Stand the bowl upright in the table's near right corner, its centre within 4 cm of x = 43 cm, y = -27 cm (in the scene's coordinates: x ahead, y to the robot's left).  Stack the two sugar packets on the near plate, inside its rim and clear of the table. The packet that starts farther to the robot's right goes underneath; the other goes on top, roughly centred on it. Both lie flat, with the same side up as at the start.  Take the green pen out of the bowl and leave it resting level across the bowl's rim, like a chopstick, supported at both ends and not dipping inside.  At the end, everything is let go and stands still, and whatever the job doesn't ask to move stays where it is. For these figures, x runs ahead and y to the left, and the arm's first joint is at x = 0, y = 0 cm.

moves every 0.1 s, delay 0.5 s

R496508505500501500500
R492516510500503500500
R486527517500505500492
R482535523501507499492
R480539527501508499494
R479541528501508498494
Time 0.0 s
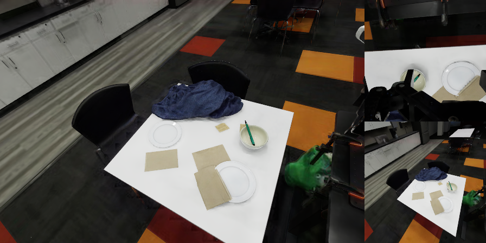C549 R591593320510599511443515419088e697499286

R478542528501508498494
R477542527501508498494
R481532521501506498500
R479531521501506499495
R477530523502506499495
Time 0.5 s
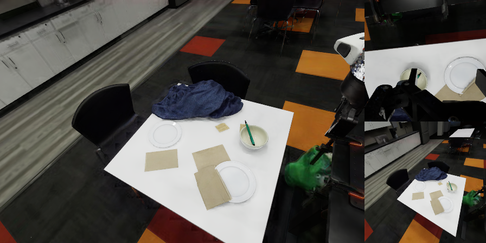C549 R585604327510599510438514423080e687495288

R475534525502507499500
R478529521501506499500
R477531521500506499494
R475533523501507499494
R473536525501507499495
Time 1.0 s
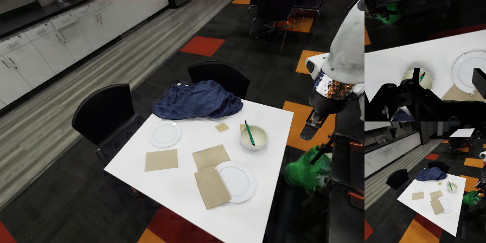C549 R580617335511599510432515428068e670490295

R477531520500506499500
R476533521500506499495
R475535523500507500495
R473538525501508500500
R477532521500507500500
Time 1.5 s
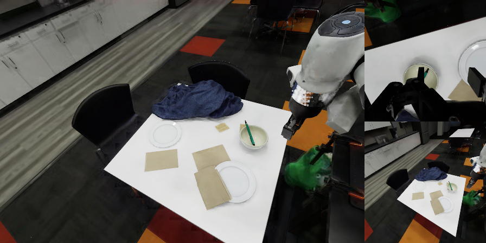C549 R575628342512599510427516433062e654490305

R477534523500507500494
R476536525500507500494
R474539528501507500495
R477533524501506500500
R476535524501506500494
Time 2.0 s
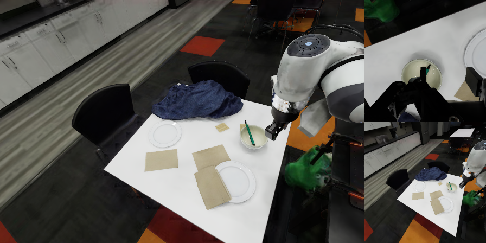C549 R569640349514599510423517439057e640493318

R475537524501507500494
R474539526501507500500
R477533522501506500500
R477534521501505500495
R478531521502505500495
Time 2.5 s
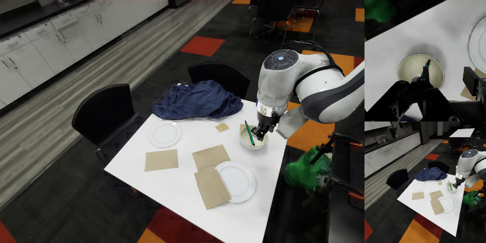C549 R563652356515599508419517444050e629500329

R478529520502505501500
R480526519503504501500
R482523517503504500500
R486516513503503500500
R487513511502502500500
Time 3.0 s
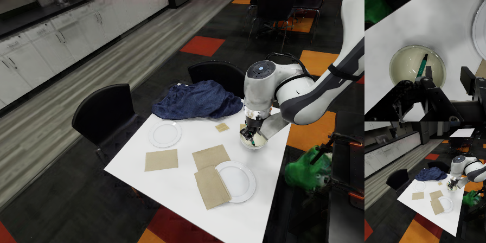C549 R557663363516599506415517450039e620509338

R488510510
R489510511502502500500
R490510511502502500500
R491510510502502500500
R491510510502502500500
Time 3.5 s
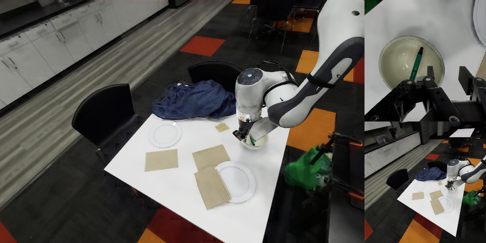C549 R553671367516599506413517454039e614516342

R492508508503502500500
R492506507
R493504506
R494502505
R495501506
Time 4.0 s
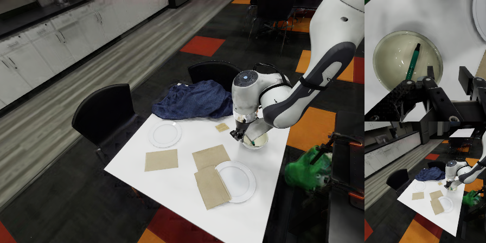C549 R552674369516599506412517455039e612519343

R495501506
R496501504
R497502502
R498501501
hold
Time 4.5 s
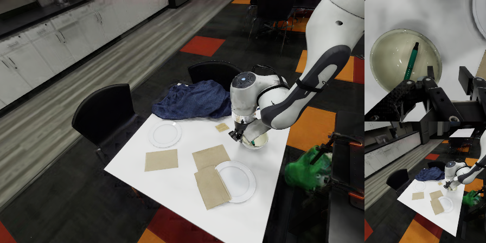C549 R551675370516599506412517456039e611520344

hold
hold
hold
hold
R503507502
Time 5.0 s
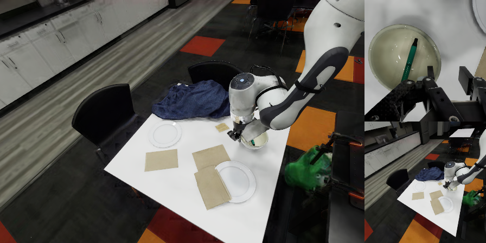C549 R549675371516598508411518457039e610521343

R506513504
R507520504
R507523503
R505521502
R502518502
R500512502
R499509501
R499508501
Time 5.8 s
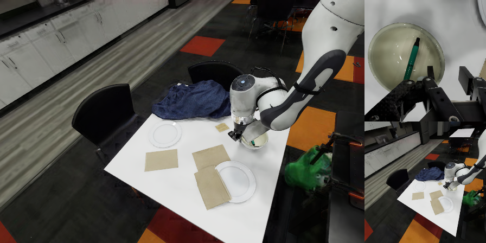C549 R552679372516598508412518457039e609523344

R499508501
R500509501
R500510501
R500507501500500500484
R499505500500500500484
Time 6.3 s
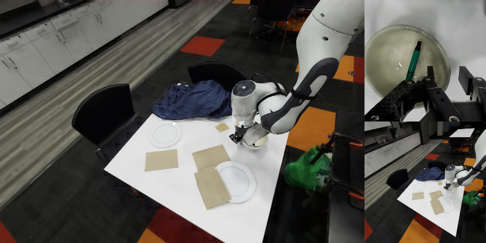C549 R553684373516598508412518457039e607527346

R499502500500500500487
hold
hold
hold
hold
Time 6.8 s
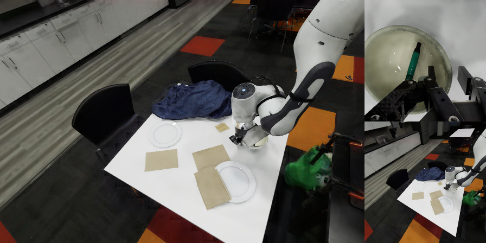C549 R553687373516598508412518457026e606528346

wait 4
R500500500500500500476
R500500500500500500476
R500500500500500500479
R500500500500500500489
R500500500500500500492
R500500499500500500492
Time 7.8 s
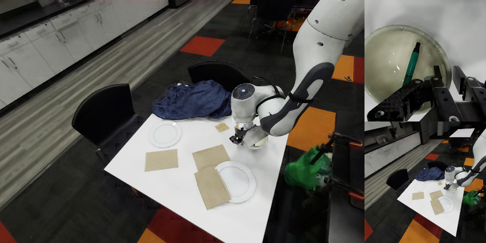C549 R553687373516598508412518457021e605529346

R500500499500500500492
hold
hold
hold
hold
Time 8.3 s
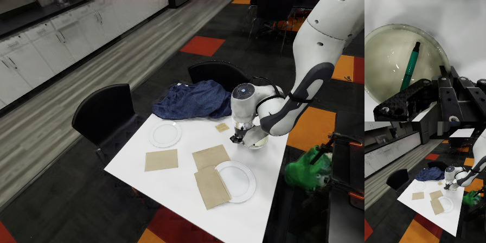C549 R553687373516598508412518457008e606528346

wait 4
R500493500
R501485500
R510474510
R520463519
R532464528
R542469534
R547476536
R539482527
R536485525
R535486526
R537486529
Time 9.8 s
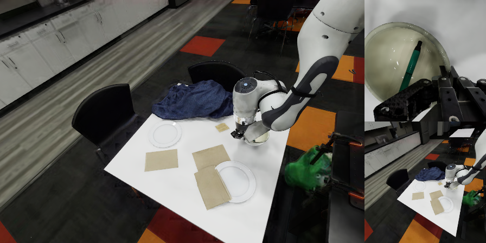C549 R556682380515598509411518458007e609525348

R532486525
R533485527
R534485528
R537485531499497501492
R532485526
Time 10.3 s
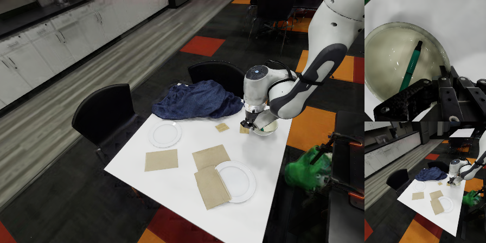C549 R569681391516598508411518459007e615523352

R530491523
R525495519
R522499516
R518501513
R515502511
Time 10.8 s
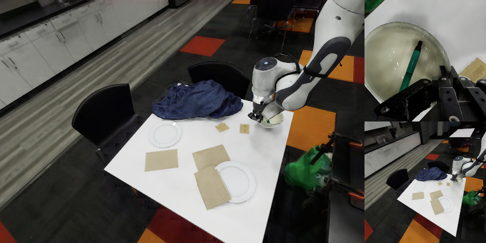C549 R580681403516598508411518459007e620523356

R510504508
R507504507
R505505507
R504505507
R503503508
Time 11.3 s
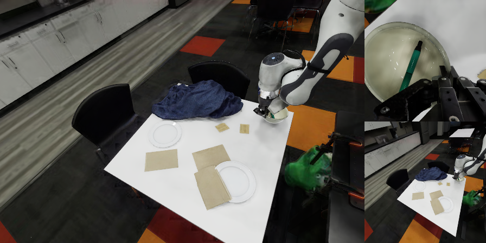C549 R587682408516598508411518459007e622523359

R502503509
R502503509
R502502508
R502502508
R502501507
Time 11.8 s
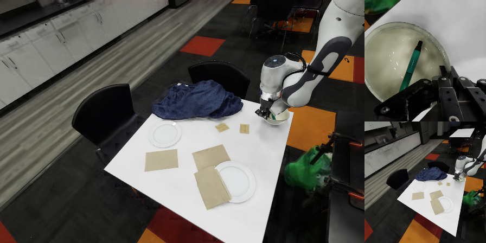C549 R588686408516598507411517459007e622525361

R502501507
R502501507
R502501507
R502501506
R502501504
R501500502
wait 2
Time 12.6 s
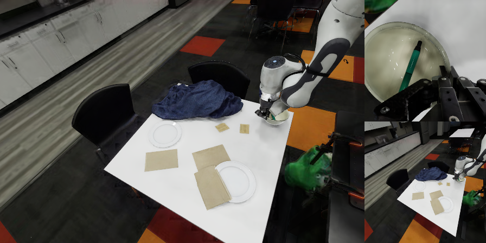C549 R588686409516598508411517458007e622526361

hold
hold
hold
hold
hold
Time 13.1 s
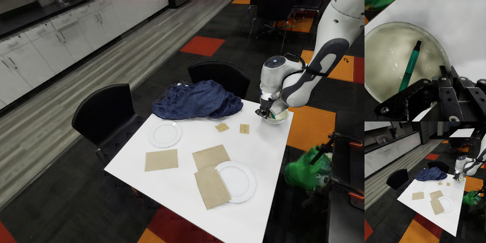C549 R589687410515598508412517456007e622527362

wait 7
R502499500
R502499500
R502499500500501499528
R502499500500501499528
R502499500500501499527
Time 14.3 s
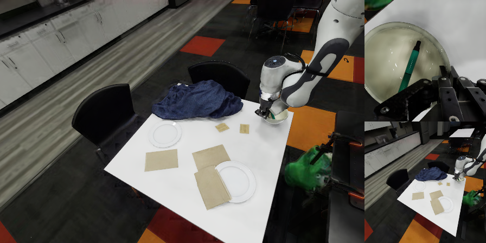C549 R588687410515599508412517456007e622527362

R502499500500501499518
R502499500500501499508
R502499500
R502499500
hold
hold
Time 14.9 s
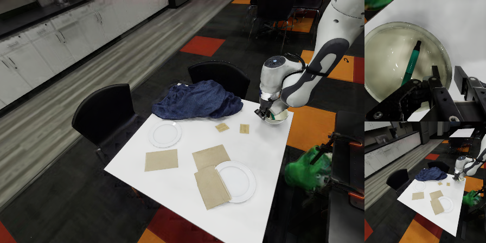C549 R588687410515599508412517456036e622527362

hold
hold
hold
hold
hold
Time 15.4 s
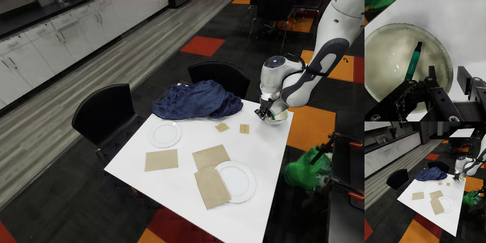C549 R589687410516598507411517457036e622526362

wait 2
R498493499
R497486499
R496476498500502502500
R495469496500504504500
R504470500500508507500
R514474504501511510500
R522484510501512511500
R523493511501511511500
R519499510500509511500
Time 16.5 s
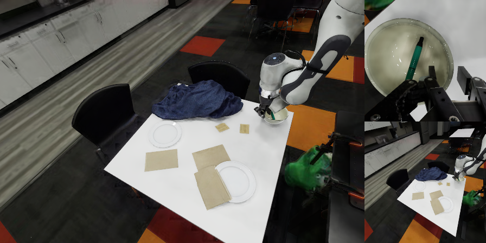C549 R588682411515599509410517459036e624524361

R512502507500506510500
R507502505500504509500
R504502504501502507500
R502502503501501507500
R501503503501501506500
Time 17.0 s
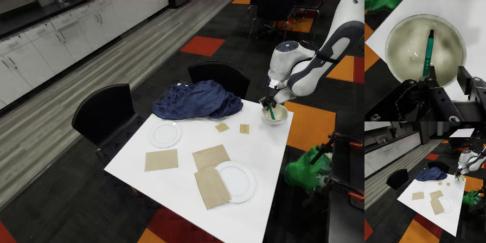C549 R595676416508599509404510473036e630519360

R502503504501501506500
R503503504501501506500
R502504503500500506500
R500504501500499505500
R497504500500499505500
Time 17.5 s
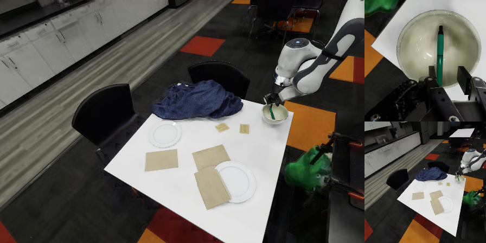C549 R598676419504600509402505479036e635518363

R496504499501498505500
R495504499501498504500
R496504498500498504500
R497504499500498503500
R498504500
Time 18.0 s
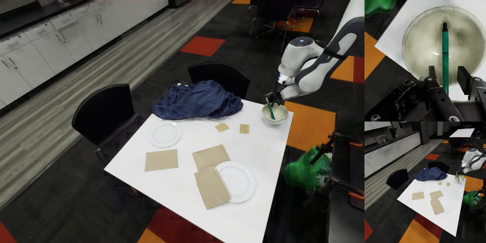C549 R601676421502600509402504482036e636519363

R499503501
hold
hold
hold
hold
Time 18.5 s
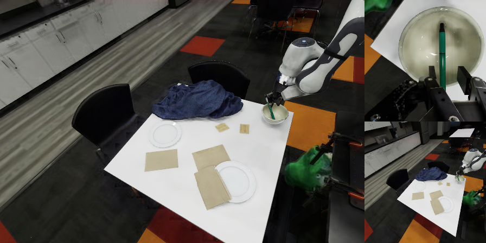C549 R599676420499600509402501480036e637519364

hold
hold
hold
hold
hold
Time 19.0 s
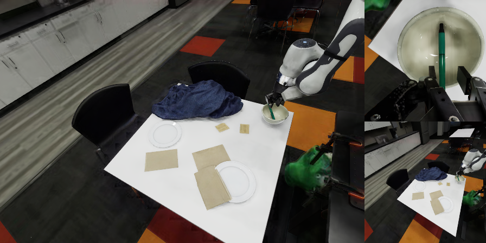C549 R599677420498600509402500480036e637520365

hold
R500508502
R500516503
R500517502
R500521503
R499521504
R499519504
R498517504
R498513504
R498512504
R499511504
R499512503
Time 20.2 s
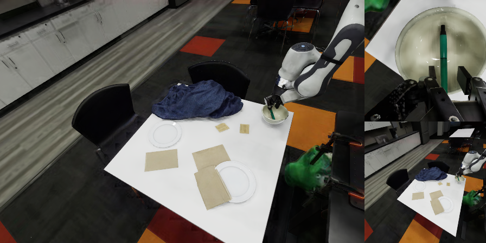C549 R599682420498600508402499480036e636523367

R499512503
R499510503501500499488
R499507502501500499488
R499505502501500500490
R500503502
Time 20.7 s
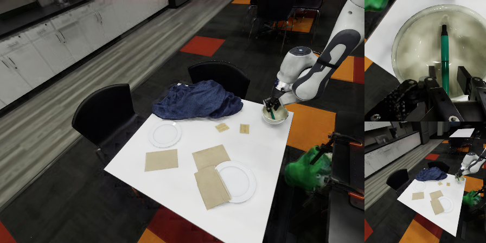C549 R599686421498600508402499480036e635527369

R500503502
R500503502
R500503501
R500502501
hold
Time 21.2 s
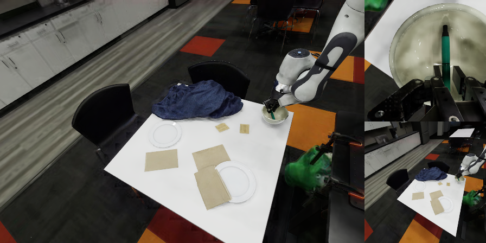C549 R599688421498600508402499480023e634528370

hold
R500499500500500499476
R500499500500500500476
R500499499500501500479
R500500499500501500489
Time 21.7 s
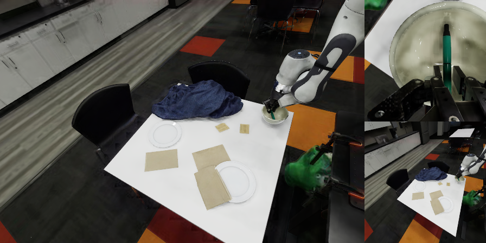C549 R599689421498600509402500479023e633529370

R500500499500501500489
R500500499500500500489
hold
hold
hold
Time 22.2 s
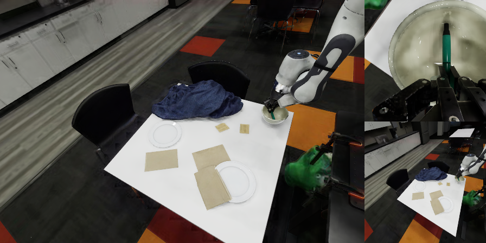C549 R599689422498600509402500479010e633529370

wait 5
R501492499498500499490
R501484499496500499490
R501475498488500497490
R502467498482500496490
R502462500477499496490
R503461501476499496490
R498470494475498496490
R492479486474498497490
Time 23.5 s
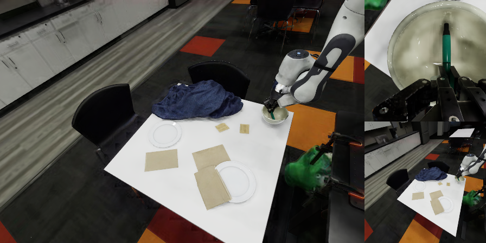C549 R598688420499600506402500480010e635528370

R486490481473498497490
R484499480474498498490
R486504487480499500490
R489509493487499501490
R492509497491499502490
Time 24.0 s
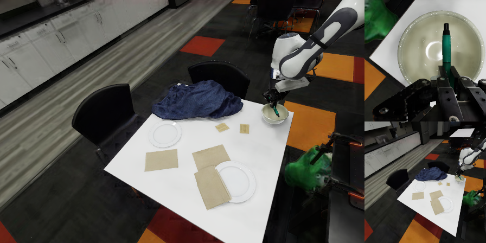C549 R599677419506598479402502481010e644526372

R494507498494499502490
R495504498495499502490
R495501499496499502490
R495500500496498502490
R496499501496498502490
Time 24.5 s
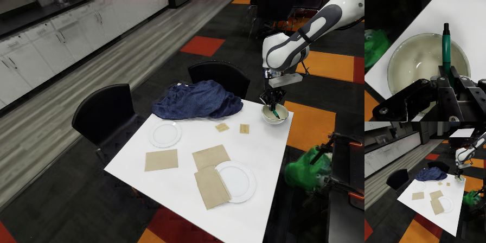C549 R596679414510591461402502481010e643532375

R496499501497498502490
R496500501497499502490
R497501501497499501490
R497500501497499501490
R497500501497499501490
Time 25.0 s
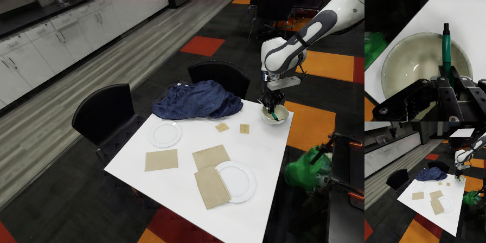C549 R595682413510591459402502481010e643535377

R497500501497499502490
R497500501497499502490
R497500502497499502490
R498499502497499501490
R498499502
R498499501
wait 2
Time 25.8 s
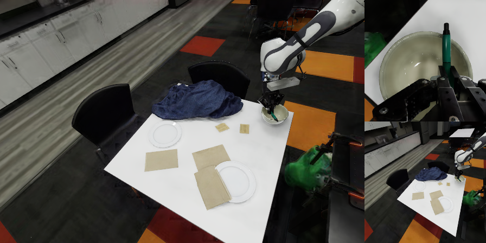C549 R595683413509590458402501480010e642536378

hold
hold
hold
hold
hold
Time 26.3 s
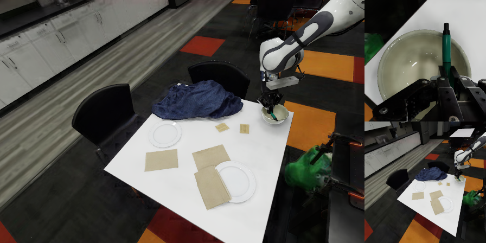C549 R594683414509590456402500480010e642538378

hold
R501499499
R501499499
R501499499
R501499499
R501499499
R501499499
R501499499
R501499499
R501499499
R501499499500500500519
R501499499500500500519
R501499499500500500519
R501499499500500500510
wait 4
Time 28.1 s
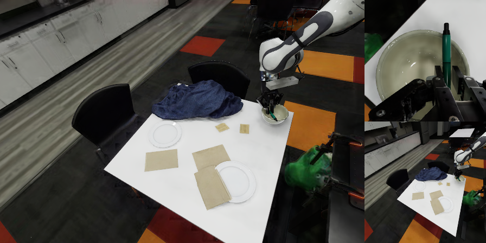C549 R594683413509589456402500480029e642538378

R501498501
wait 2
R500495502
R500492503
R499489504
R499487505
R498479509500500500512
R497472512500500500512
R496462518500500500540
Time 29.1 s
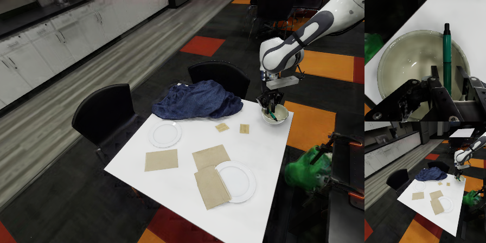C549 R594682414509590457402500480029e643537378

R495455522499500500532
R495459522499500501540
R495466520499499501535
R496482513499499501526
R496493508499499501516
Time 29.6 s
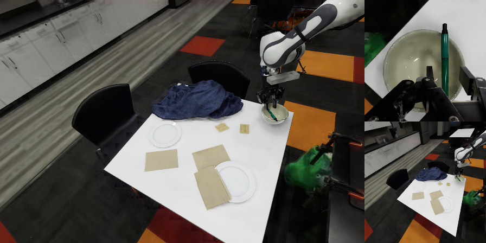C549 R594674417509590457402500480042e643533376

R497501504499499501506
R497503503
R497503503
R497503503
R497503503
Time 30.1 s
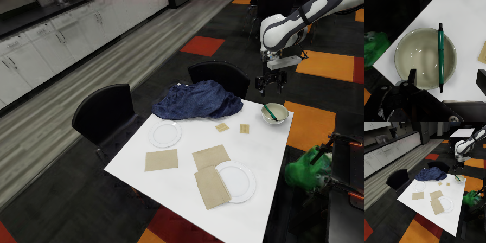C549 R593662422509590458402501481088e644528374

R497503504
R497503504
R498504503
R498503501
R499502500
hold
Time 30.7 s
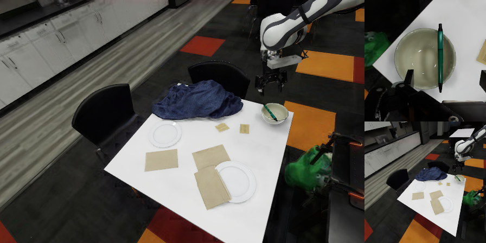C549 R593662422509590457402500480088e644529374

hold
hold
hold
R502499500
R502499500
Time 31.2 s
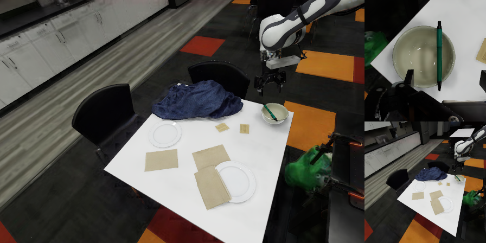C549 R592663423509590457402500480088e644530374

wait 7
R494503495503503500500
R488507491505505500500
R478514484510509500500
R471521477514513499500
R476518477513512499500
R476518475513512499494
R475518476515513500494
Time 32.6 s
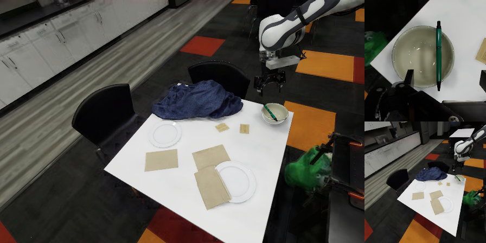C549 R591663423508590457402500481088e642530374

R480515480513512500495
R478516477514513500500
R476517476515513499500
R480514479513511499500
R481514479513510499495
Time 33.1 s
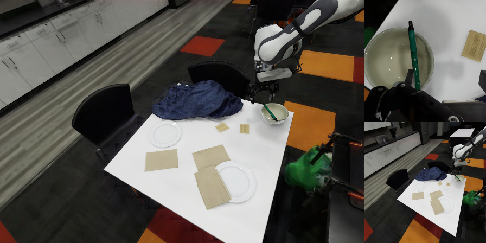C549 R580671416504595470400502495082e637528371

R483512482512509500495
R486511485511508500500
R488509486510507500500
R491507489508506500500
R493507490507505501500
